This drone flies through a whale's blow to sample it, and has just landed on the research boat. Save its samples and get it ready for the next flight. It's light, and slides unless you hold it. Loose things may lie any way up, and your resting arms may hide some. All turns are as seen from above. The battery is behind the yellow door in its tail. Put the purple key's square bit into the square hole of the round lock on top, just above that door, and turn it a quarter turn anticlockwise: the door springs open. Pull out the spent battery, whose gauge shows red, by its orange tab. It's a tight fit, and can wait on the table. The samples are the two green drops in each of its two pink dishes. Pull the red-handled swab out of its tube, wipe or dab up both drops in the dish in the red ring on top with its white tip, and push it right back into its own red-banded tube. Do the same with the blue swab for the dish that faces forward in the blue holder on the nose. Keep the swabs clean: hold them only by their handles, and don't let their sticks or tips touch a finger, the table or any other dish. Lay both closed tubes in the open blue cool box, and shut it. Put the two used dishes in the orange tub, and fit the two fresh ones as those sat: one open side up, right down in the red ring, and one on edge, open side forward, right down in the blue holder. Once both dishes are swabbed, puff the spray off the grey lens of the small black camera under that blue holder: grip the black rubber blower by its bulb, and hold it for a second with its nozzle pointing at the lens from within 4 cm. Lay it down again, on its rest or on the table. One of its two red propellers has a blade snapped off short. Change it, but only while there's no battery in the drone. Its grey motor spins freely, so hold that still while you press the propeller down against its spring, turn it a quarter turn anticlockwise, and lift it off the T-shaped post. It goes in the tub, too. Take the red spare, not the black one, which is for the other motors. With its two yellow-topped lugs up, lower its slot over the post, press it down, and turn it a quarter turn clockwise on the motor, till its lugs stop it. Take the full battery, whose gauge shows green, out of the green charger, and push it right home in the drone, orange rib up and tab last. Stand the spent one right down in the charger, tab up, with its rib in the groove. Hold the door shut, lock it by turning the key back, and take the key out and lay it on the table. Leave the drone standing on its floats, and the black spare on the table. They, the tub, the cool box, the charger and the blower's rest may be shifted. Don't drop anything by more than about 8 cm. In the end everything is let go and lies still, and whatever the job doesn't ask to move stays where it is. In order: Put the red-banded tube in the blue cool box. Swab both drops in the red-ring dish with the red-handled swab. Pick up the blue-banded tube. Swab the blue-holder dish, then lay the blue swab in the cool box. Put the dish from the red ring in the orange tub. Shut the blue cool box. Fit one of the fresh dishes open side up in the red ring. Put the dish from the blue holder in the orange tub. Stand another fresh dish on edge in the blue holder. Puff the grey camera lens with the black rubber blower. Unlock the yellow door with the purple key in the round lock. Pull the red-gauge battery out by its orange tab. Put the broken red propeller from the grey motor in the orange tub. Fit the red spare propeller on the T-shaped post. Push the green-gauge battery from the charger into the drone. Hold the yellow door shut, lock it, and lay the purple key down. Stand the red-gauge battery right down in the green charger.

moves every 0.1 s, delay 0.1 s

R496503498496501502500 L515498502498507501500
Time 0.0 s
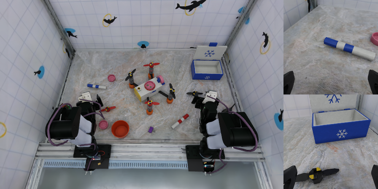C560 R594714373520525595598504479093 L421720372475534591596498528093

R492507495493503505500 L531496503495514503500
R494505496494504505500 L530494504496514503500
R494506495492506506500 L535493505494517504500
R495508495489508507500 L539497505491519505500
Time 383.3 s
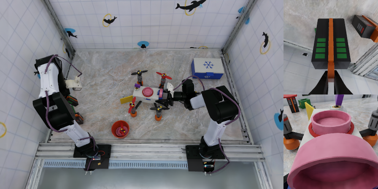C560 R522717371406528517519503598075 L398698357489598486543492410007

R491502504502491501490 L532523512510506480494
R491502504502490501490 L534524515512506479494
R488501505502489501490 L539526515513507476494
R488501505501488501490 L542522517514508474494
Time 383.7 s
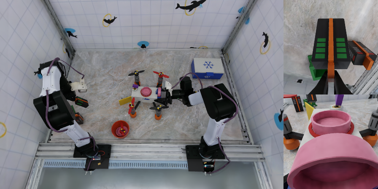C560 R520717372405528512513503599075 L406704358506599489538488408007

R488502504501488501490 L542517519516507473494
R488502504501488501490 L544514520516507473494
R488502503501488501490 L545514519515507472494
R488502502500487501490 L546514518515507471494
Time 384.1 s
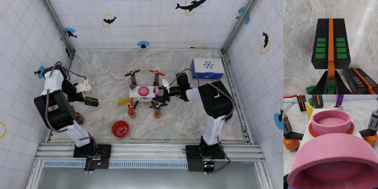C560 R516717375404529504505502600075 L417710360529596497530488405007

R492502500500490501490 L546517517514507470494
R496502497500492502490 L547520516513507469494
R499503495499494502490 L548520516513508469494
R499502496499495503490 L549518516514508469494
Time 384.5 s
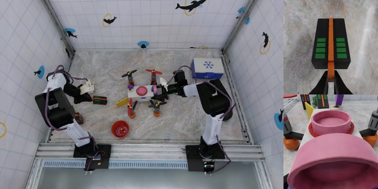C560 R514717376405530498498501600075 L429715363555584504522490403007

R499502497499496502490 L550513515514507469494
R499502497499496502490 L547510514514506470494
R499502498499496502490 L538505511512504476494
R499501498499498502490 L533502509511503479494
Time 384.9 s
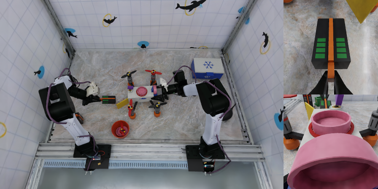C560 R514717376404529496496501600075 L439720366571570506514494401007

L530499507509502481494
L529500505507502482494
L527501502506502483494
L522501501504501486494
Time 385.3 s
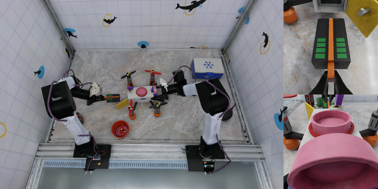C560 R514717375404528495495501600075 L446720368580559508511499401007

L520500500503501489494
L519500501502500491494
L520500500502500492494
L520501499501499493494
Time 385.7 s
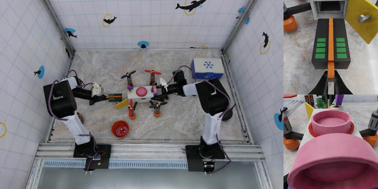C560 R514717375404528495495502600075 L449720368582556508509502400007

L518499500500499493494
L515497501501498493494
L512495501501498493494
L510495500501498493494
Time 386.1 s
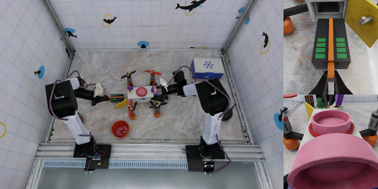C560 R514717375404528495495501600075 L451721368582556508509501400007

L510495499501498493494
L510495499501498493494
L510495499501499493494
L509494500501499494494
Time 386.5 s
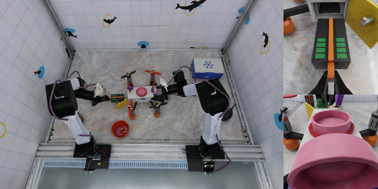C560 R514717375404528495495501600075 L451721368583555508509501400007

L506494501502499496494
L503496501
L501497501
L500497501
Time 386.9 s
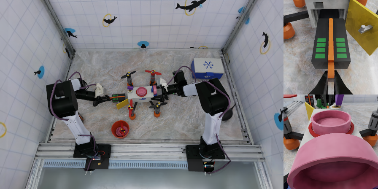C560 R514717375404528495495501600075 L453721368586551509510501401007

hold
hold
hold
hold
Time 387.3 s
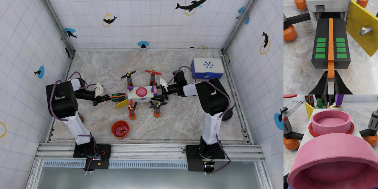C560 R514717375404528495495501600075 L453720368586551510511502401007

hold
L503502500
L506502501
L508502502
L508501503499500500494
L508501504
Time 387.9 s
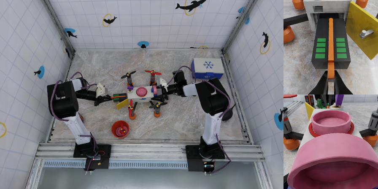C560 R514717375404528495495501600075 L455720368586551509510501400007

L508501504
L505501504
L505500504
L506500505
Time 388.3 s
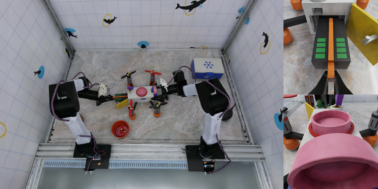C560 R514717375404528495495501600075 L458721369585551508509500400007

L505500504
L503500503
L500499503
L500499502
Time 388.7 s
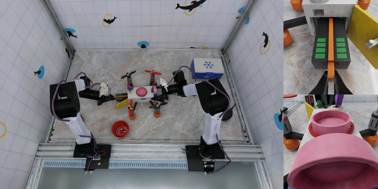C560 R514717375404528495495501600075 L459721369585551508510500400007

L500499502
L500499502
L500499502
hold
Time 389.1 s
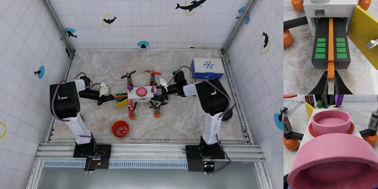C560 R514717375404528495495501600075 L459721369585551509510500401007

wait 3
L502499501
L505498501501501499494
L508499501
L510500500
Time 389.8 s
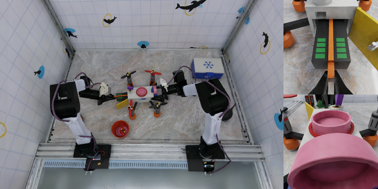C560 R514717375404528495495501600075 L460720370586551509510501401007

L511500501
L511500502
L513500503
L515499503
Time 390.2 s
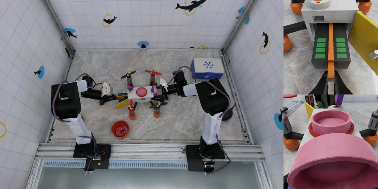C560 R514717375404528494495501600075 L463721370586551509509501400007

L514499503
L510499503
L508499503
L508500503
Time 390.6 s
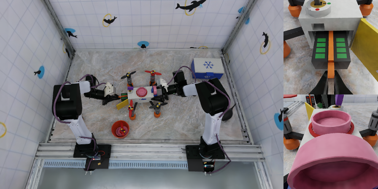C560 R514717375404527494494502600075 L467721370586551508509501400007

L509500503
L510500504
L508500503
R500500502 L505500503
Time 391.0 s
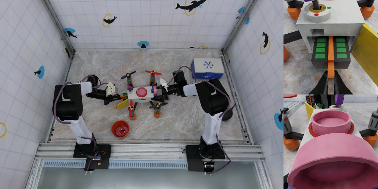C560 R514717375404527494494502600075 L470721370586550508509500400007

L502500503
L501500503
L501500502
L501500502
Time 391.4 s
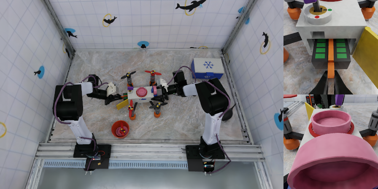C560 R514717375404527494494502600075 L470721370586550508510500400007

L500500502
L500499502
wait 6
L500500501500500500514
L500500500500500500511
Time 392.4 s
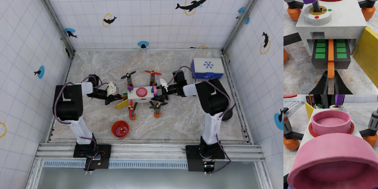C560 R514717375404527494494502600075 L470721370586550509510501400008

L500500500500500500508
hold
L494501498
L490500497
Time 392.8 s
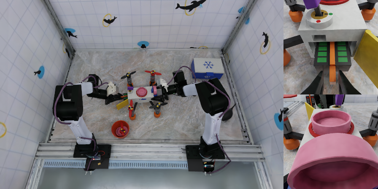C560 R514717375404527494494502600075 L470720371587549509509502400018

L486498496
L482497496
L486498497
L491499496
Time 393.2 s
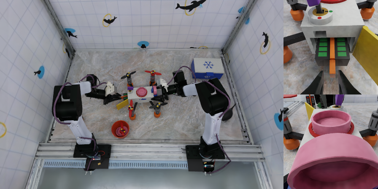C560 R514717375404527494494502600075 L468719371586549510510502401018

L496501495498501501488
L496501496498501501488
L496501497499501501495
L496501498
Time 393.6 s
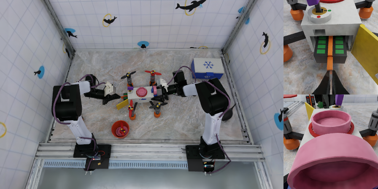C560 R514717375404527494494502600075 L467719370586549509509502400002

L496502498
L497503498498500501505
L498503499498500501505
L499503499
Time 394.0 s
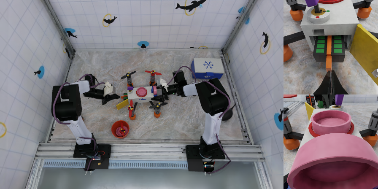C560 R514717375404527494494502600075 L466718370587549508508502400001

L499504500
L504504500
L509504501
L514503501
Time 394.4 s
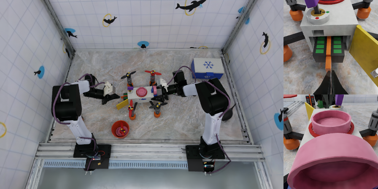C560 R514717375404528494494502600075 L466718370587549508508502400001

L518502501
L521502500
L523501499
R499500498 L523501498
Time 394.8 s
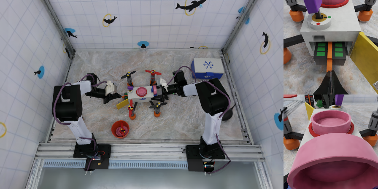C560 R514718375404528495495501600075 L469718371586550509509501400001

R497500497 L522502499
R495500496 L524503497
R493500494 L527503495
R492500494 L527504494
